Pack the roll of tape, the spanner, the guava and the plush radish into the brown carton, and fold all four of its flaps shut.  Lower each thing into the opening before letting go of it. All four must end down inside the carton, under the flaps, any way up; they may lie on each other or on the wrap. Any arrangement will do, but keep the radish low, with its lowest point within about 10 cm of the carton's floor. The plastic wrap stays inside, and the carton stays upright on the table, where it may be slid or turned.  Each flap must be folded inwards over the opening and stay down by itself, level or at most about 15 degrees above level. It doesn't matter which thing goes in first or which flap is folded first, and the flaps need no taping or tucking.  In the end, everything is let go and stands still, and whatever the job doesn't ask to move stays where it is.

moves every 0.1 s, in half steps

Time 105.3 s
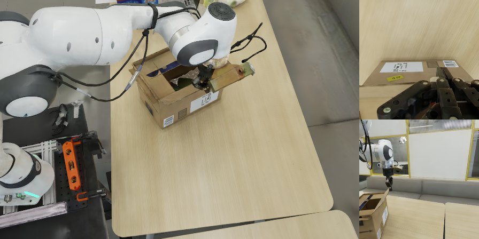C562 R526713390499600499414499450000e423611341

R518610488
R506590499
R491548516
R481516531
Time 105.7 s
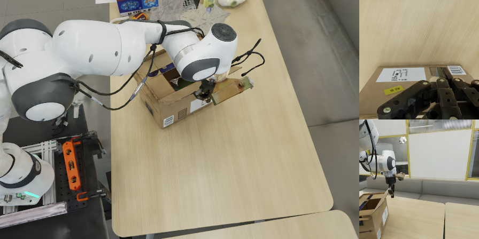C562 R528727390498600500414498449000e429616342

R470482546
R462464555
R453452564
R445444571
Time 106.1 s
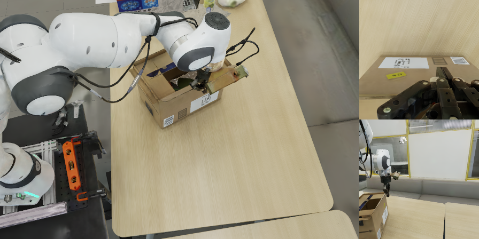C562 R524724400499600501415500448000e427615345

R437454573
R434466575
R437496573
R442520568
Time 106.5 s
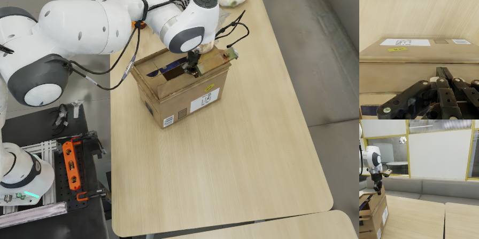C562 R516719414499600502415500448000e424614348

R450550559496504500500
R460572556496504497500
R475584541496504497500
R486586528497504495500
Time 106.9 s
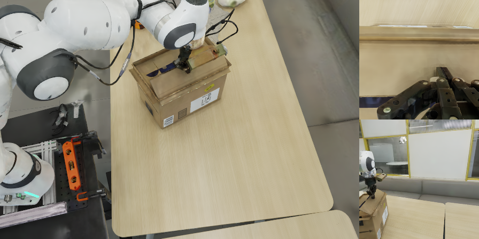C562 R509728423497600501415498448000e424616353

R494574515497504495500
R501560506496504493500
R504536498496504493500
R505518497496504493500
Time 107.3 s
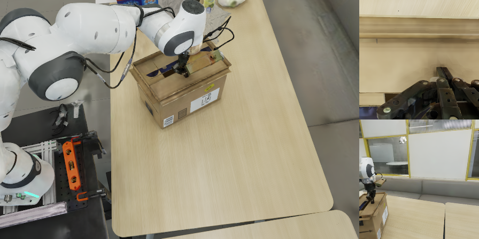C562 R508737425497600501415498448000e427620355

R505506497498504492500
R507500496498504492500
R504500495496504493500
R503500494497504495500
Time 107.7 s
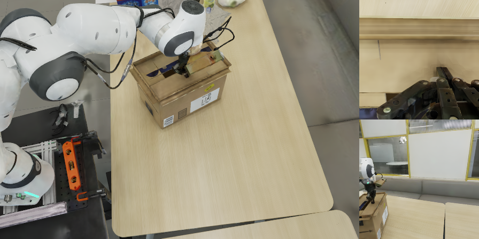C562 R509737425498600501414499449000e427620355

R502500495
hold
R496502497
R495500498
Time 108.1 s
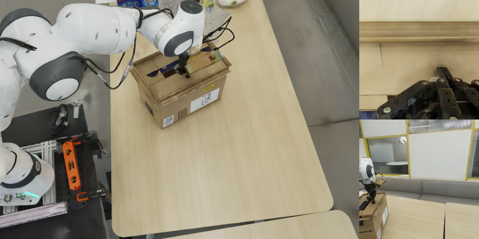C562 R510737425500600500414500450000e427620355

R495498498
R495498498
R495498498
R495500496
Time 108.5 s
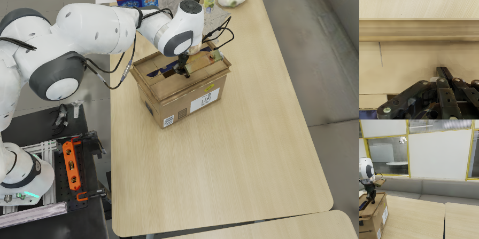C562 R509737425500600500414500449000e427620355

R496500497
R498498496
hold
hold
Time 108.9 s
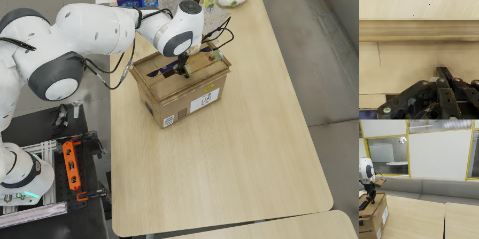C562 R509737425500600500414500450000e427620355

hold
hold
R500478500500498500540
R500456500500498500540
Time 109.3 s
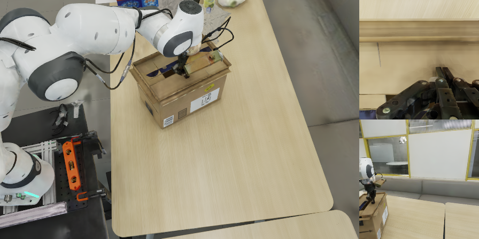C562 R509737425500600500414500450006e426619354

R500418500500498500540
R496388497498498501540
R482374487499500503540
R471370480499500503540
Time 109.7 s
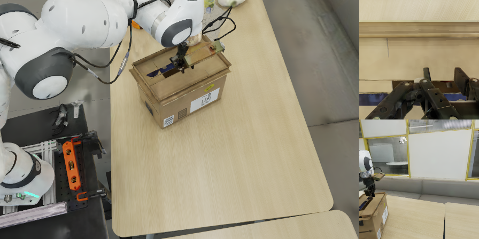C562 R509723424502600500414501450040e422614352

R443388463500500504540
R417408447500498504540
R395426432501498506531
R380434422501498506523
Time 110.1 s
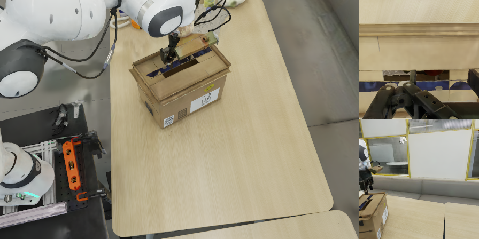C562 R501709418501600499413501450073e412604346

R384440422502498504515
R392442427502496504506
R415452444
R434462458
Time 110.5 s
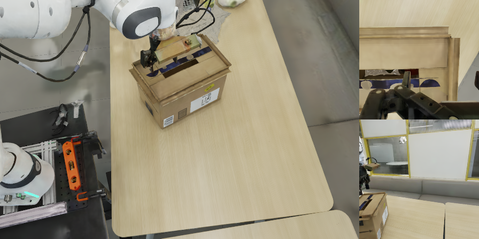C562 R487702407501600498413499450084e398596340

R458476477505498502500
R477486492505498502500
R490492503506498503500
R499494510506496503500
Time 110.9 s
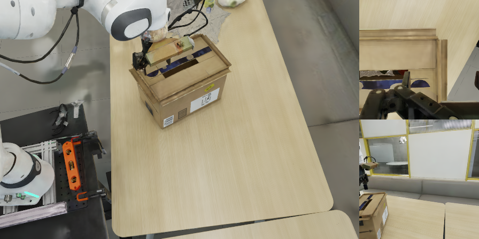C562 R482700404501600497413499451084e392593337

R502494512508496502500
R505492513507496501500
R506492511505498502500
R505494509
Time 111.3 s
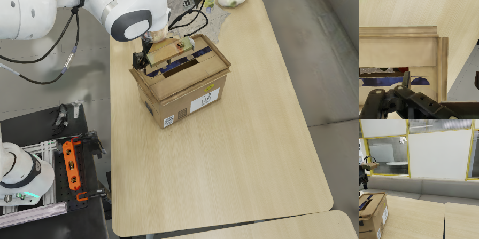C562 R482700405500600499414500450084e392593337

R504494507
R506494506
R505496504
R504498503
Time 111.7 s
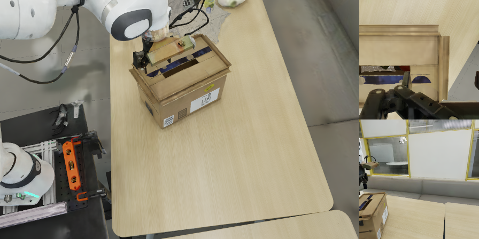C562 R483699405500600500414500449084e392593337

hold
hold
hold
hold
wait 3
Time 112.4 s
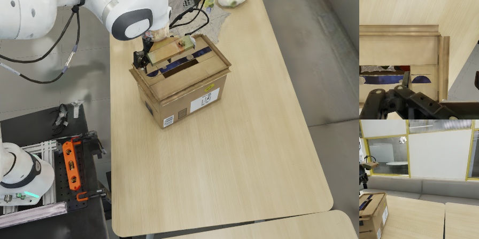C562 R483699405500600500414500449084e392594337

hold
hold
hold
hold
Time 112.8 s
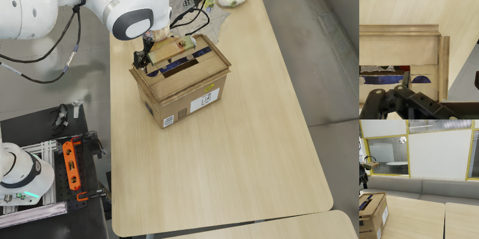C562 R483700405499600500414499449084e393594337

hold
hold
hold
hold
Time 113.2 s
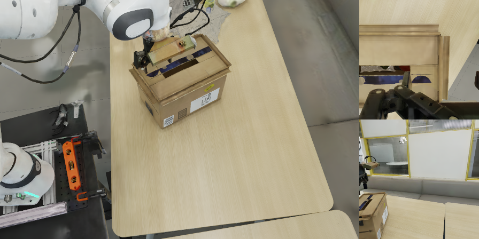C562 R483700405499600500414499449084e393594337

hold
hold
hold
hold
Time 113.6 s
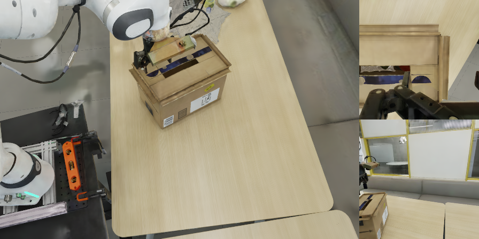C562 R483700405499600500414499449084e393594337

hold
hold
hold
hold
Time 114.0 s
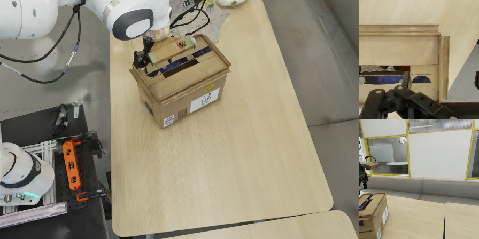C562 R483700405499600500414499449084e393594337

done
